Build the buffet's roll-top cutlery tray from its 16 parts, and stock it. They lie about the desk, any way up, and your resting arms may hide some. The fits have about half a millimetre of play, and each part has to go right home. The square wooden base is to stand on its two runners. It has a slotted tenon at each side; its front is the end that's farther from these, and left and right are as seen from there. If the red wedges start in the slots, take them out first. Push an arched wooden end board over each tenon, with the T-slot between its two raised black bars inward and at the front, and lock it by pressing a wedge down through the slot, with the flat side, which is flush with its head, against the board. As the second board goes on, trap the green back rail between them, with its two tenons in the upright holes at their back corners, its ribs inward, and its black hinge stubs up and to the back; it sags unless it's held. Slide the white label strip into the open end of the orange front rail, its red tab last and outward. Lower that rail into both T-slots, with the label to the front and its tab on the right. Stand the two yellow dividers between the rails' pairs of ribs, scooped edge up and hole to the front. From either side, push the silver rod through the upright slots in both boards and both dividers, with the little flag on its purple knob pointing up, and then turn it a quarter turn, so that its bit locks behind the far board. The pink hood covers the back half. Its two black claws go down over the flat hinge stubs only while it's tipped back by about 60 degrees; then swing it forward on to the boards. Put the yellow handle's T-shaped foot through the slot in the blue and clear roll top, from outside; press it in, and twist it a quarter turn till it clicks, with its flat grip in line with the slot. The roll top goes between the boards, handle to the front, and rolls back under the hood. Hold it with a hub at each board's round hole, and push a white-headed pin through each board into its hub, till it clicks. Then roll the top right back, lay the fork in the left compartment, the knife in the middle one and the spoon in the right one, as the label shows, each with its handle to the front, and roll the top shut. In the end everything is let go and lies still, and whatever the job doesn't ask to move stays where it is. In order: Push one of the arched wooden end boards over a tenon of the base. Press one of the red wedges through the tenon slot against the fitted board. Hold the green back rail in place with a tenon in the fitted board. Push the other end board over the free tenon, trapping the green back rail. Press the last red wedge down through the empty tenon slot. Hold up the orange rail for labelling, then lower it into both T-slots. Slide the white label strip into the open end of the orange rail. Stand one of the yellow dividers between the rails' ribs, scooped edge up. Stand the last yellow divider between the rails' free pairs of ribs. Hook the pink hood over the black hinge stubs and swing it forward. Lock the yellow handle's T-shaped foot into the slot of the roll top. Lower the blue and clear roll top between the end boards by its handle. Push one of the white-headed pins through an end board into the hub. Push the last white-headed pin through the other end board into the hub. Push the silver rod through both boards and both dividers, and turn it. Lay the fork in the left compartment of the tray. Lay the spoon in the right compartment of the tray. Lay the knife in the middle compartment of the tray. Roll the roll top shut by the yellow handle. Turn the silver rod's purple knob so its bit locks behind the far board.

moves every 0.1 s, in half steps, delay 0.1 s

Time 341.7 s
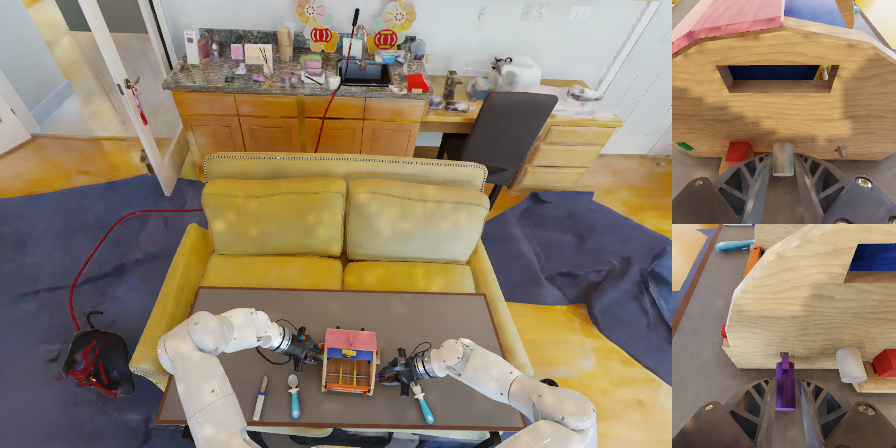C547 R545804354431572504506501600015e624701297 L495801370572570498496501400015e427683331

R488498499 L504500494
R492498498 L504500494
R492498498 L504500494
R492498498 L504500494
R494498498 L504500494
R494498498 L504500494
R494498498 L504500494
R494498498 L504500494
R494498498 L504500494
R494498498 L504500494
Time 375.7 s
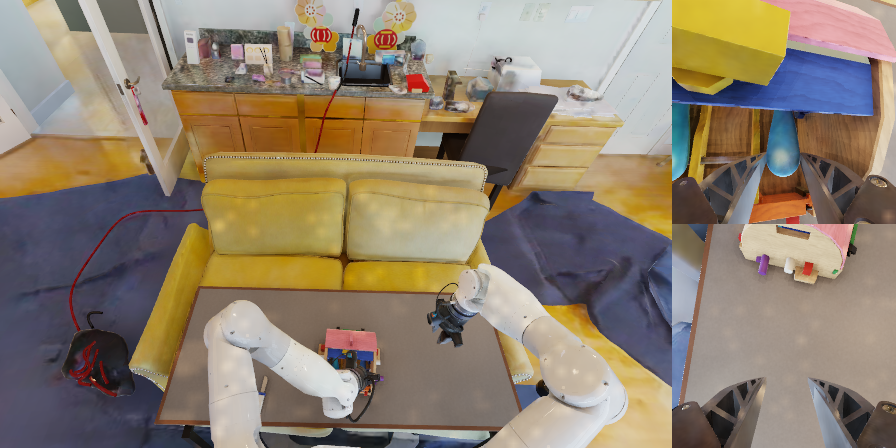C547 R586761371483599497484500599033e610655303 L529796356530584546595470492027e447683339

L498504500
hold
hold
L500502498500500500514
L500502498500500500507
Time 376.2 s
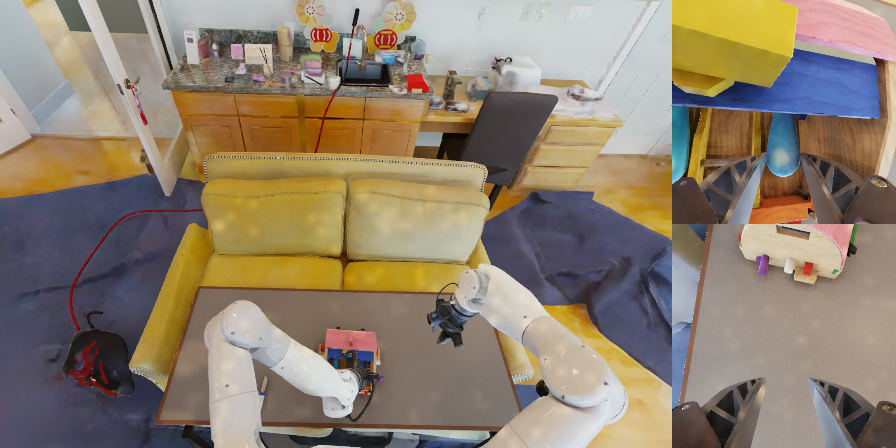C547 R586761371483599497484500599033e610655303 L528796356530584546595470492027e448683339

hold
hold
hold
hold
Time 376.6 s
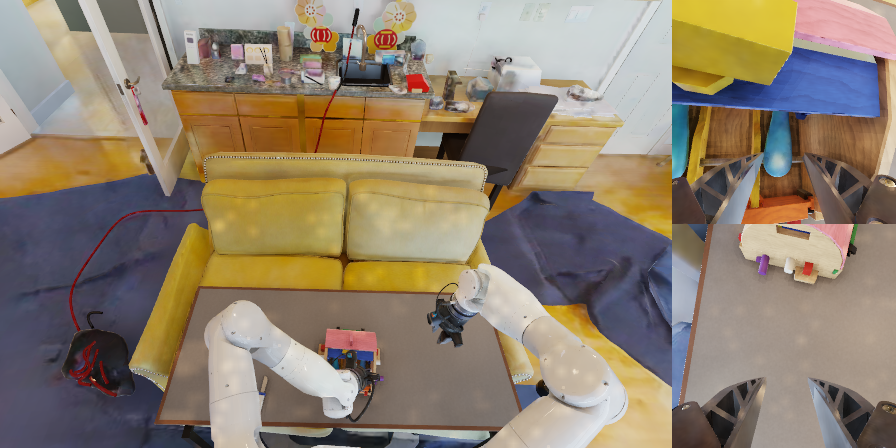C547 R586761371483599497484500599033e610655303 L528796356530584546595470492034e447683339

hold
L496490494
L493480488
L485458481
L483442473
L491460480
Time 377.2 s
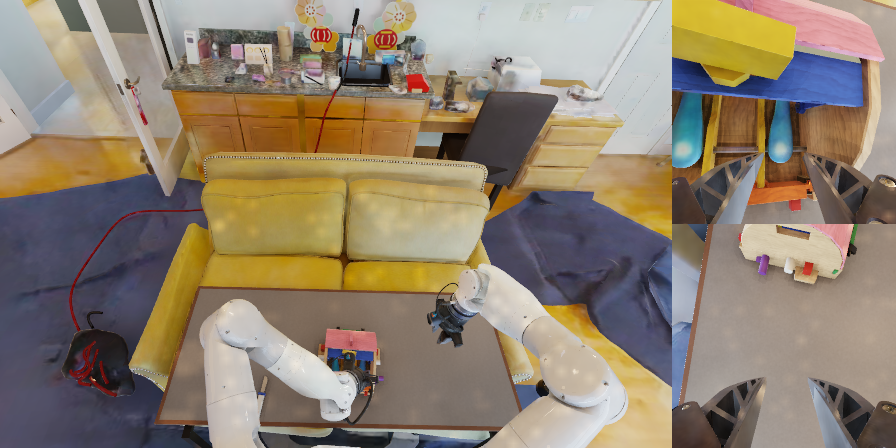C547 R586761371483599497484500599033e610655303 L526791352530584546595470492034e446680338

L498484494e486502497
L498496502e490508498
hold
hold
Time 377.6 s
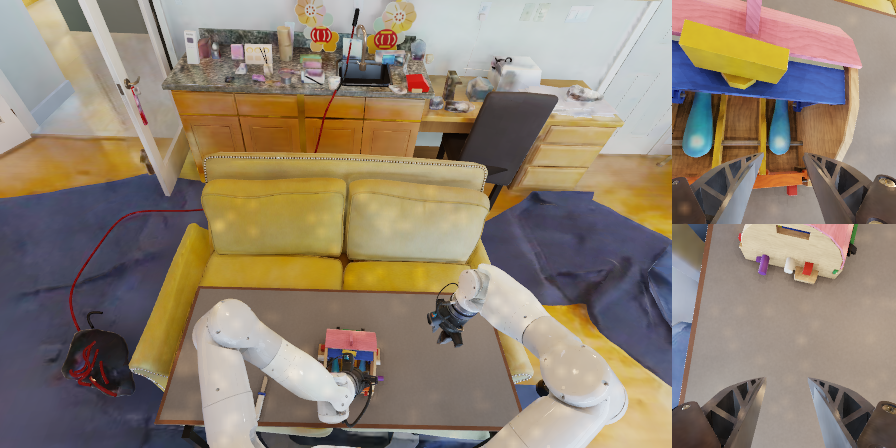C547 R586761371483599497484500599033e610655303 L525788351530584546595470492034e442678337

hold
L468478507496504508506
L433456517495508516506
L415436534497510518500
L409436532495512518500e405456432
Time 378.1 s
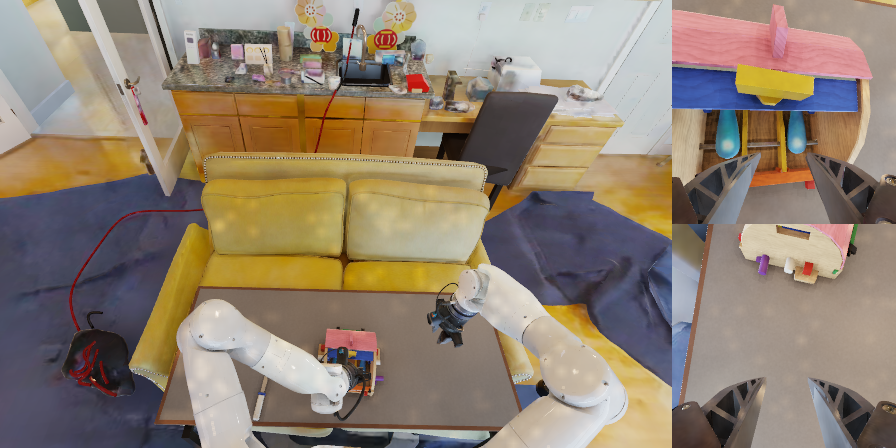C547 R586761371483599497484500599033e610655303 L517782353526587542597477488039e435672332

L405434532495512520500e405474428
L409432532495510518500
L411432534495510518500
L406434538495510520500
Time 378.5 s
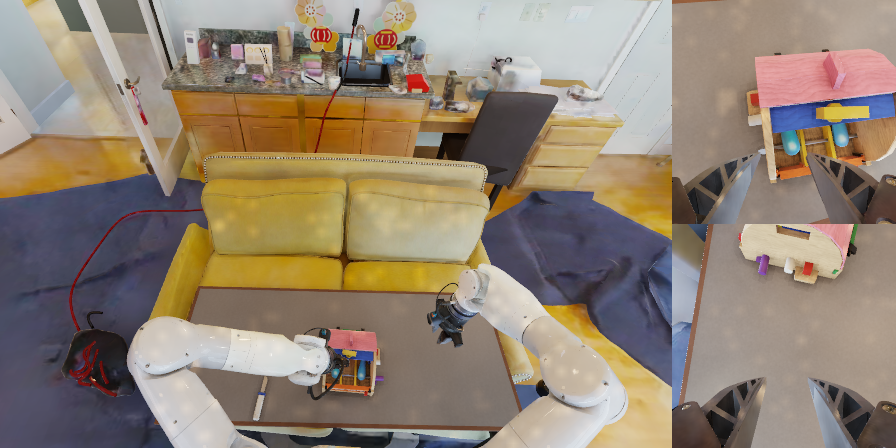C547 R586761371483599497484500599033e610655303 L498770358516592534597491479039e418665318

L424476542505510512500e450520456
L442516545514508503500e451548468
L459532524508506500500
L477546517508506496500
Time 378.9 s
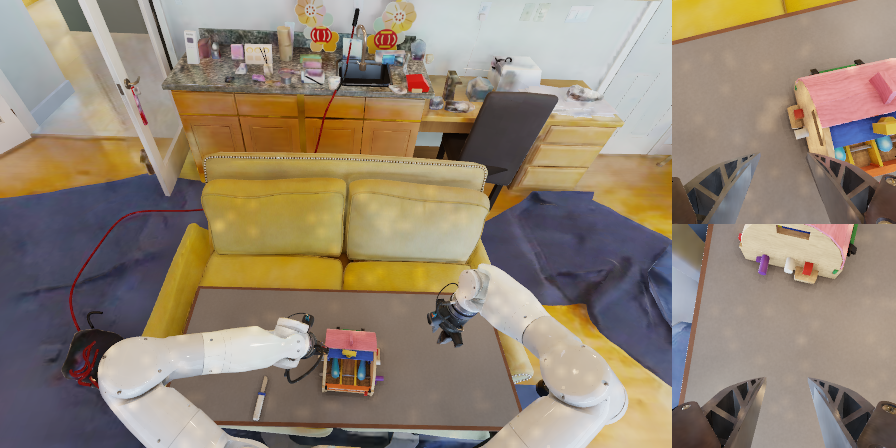C547 R586761371483599497484500599033e610655303 L484766366512592538596499472039e408668310

L485560523514506491500
L485572521514504491500
L488548511508502496500
L489548513508502496500
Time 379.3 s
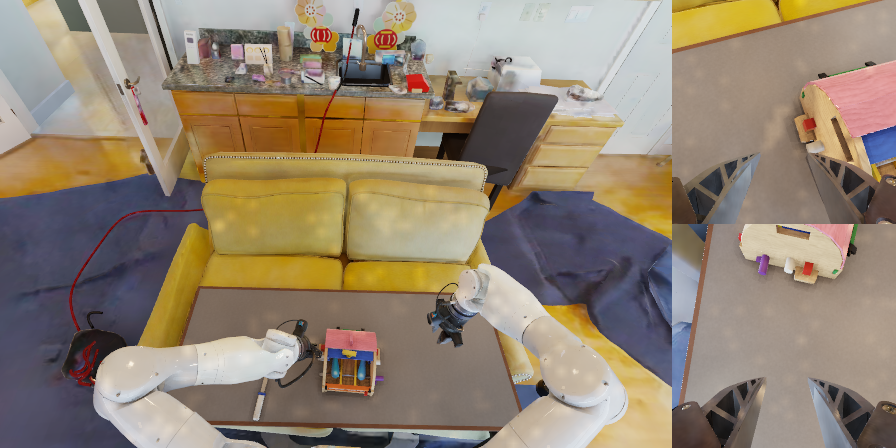C547 R586761371483599497484500599033e610655303 L481777370518587546594498467039e404676308

L489558525514504491500
L481574521514504491500e486552495
L484550511508502496500e490538494
L480548505510500494500
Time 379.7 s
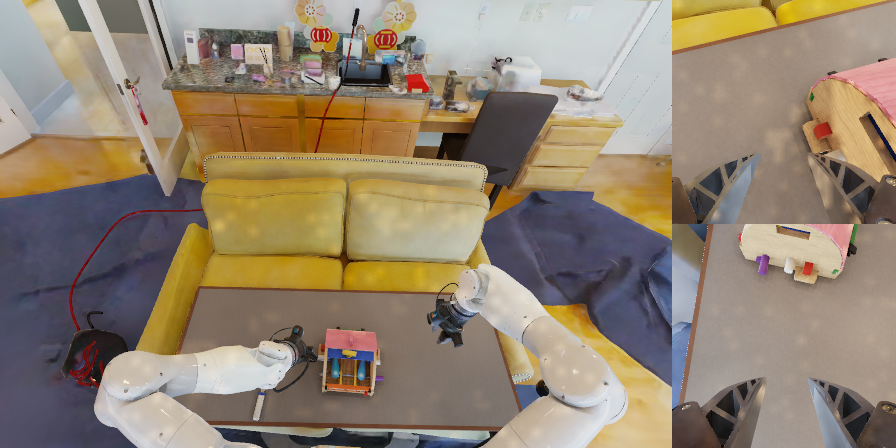C547 R586761371483599497484500599033e610655303 L479788374524582552593496463039e403683308

L479554513518504491500
L466572500514502493500
L459548478510494498500
L450526452504488502500
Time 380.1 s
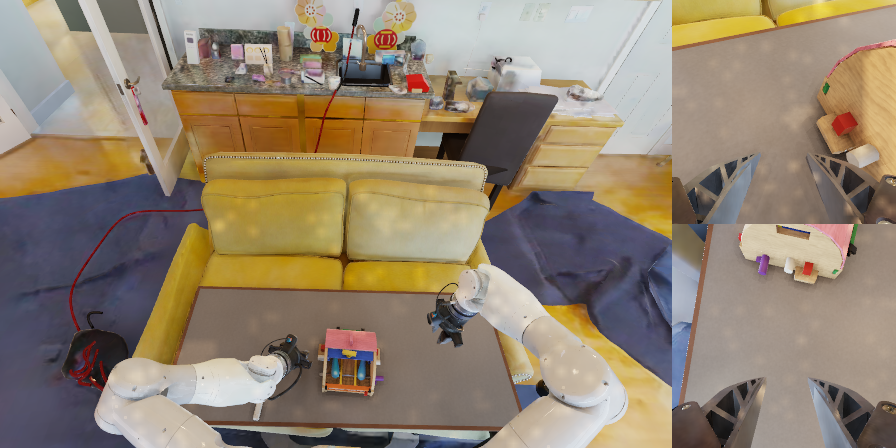C547 R586761371483599497484500599033e610655303 L475798376529574561592495461039e401689306

L453516440500486502500
L472510459500492500500e478516455
L472506459500492500500e478516447
L462502452502490500500
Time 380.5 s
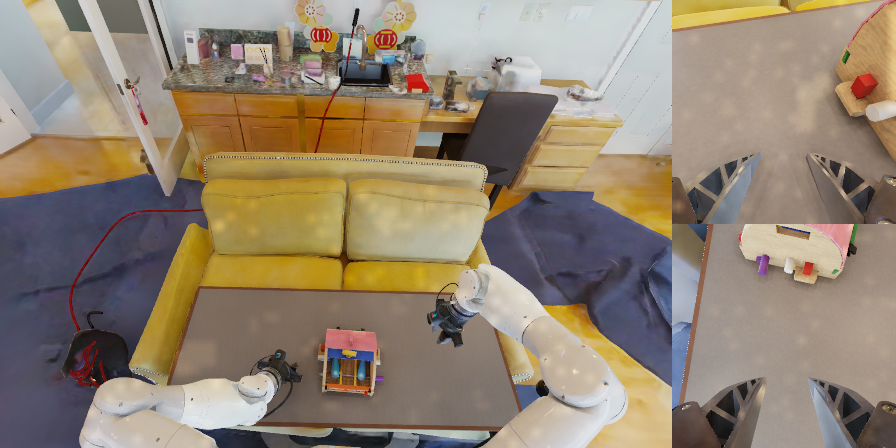C547 R586761371483599497484500599033e610655303 L467801367524573564595497468039e396693297

L455506440502488500500
L470506457500490500500
L472506459500490500500
L464502452502490502500
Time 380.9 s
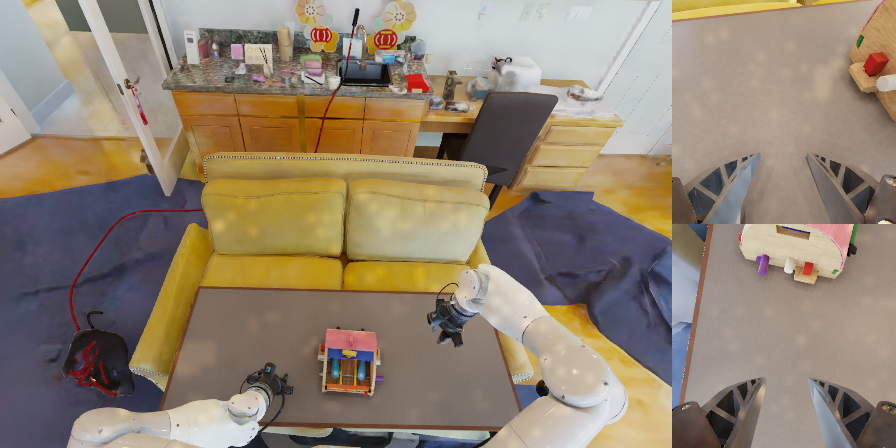C547 R586761371483599497484500599033e610655303 L460802358519572567597498475039e392695283

L455508440500488502500
L470506457500492500500
L476504467500494500500
L479502469502494500500e502498460
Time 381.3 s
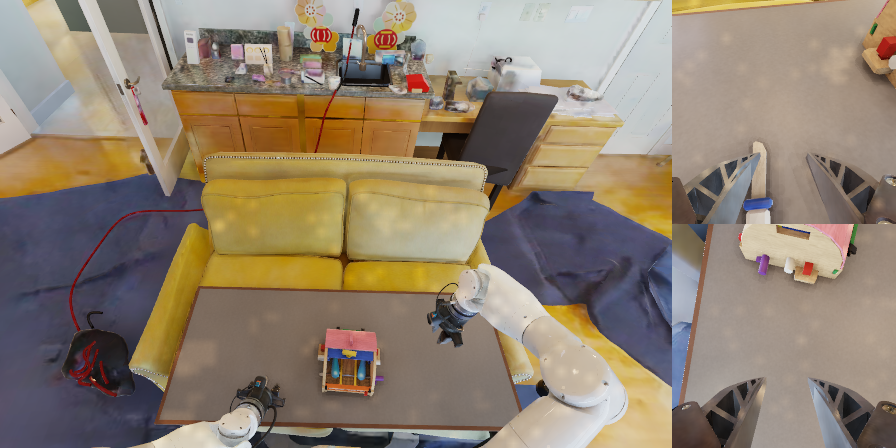C547 R586761371483599497484500599033e610655303 L453802349514571569598499481039e391697268

L479504471500492500500e503494468
L483502479
L485500483502496500500
L487500485
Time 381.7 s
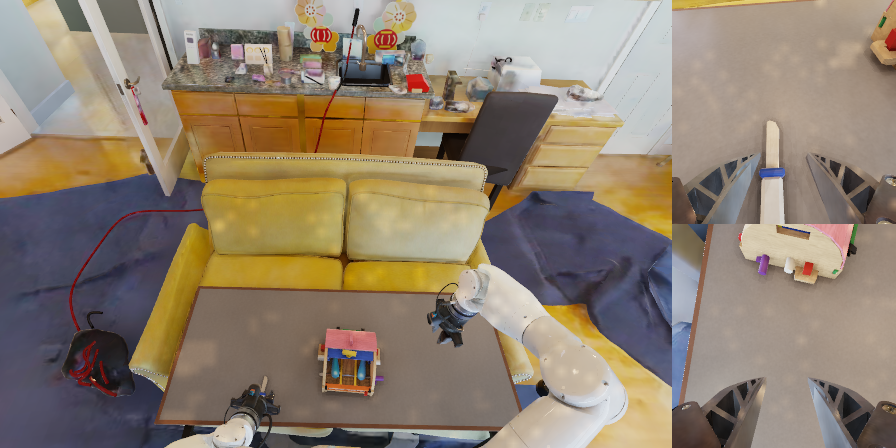C547 R586761371483599497484500599033e610655303 L449803344511571570599500485039e391696261

L489502486500496500500
L491500488
L491500488
L491500488500498500500
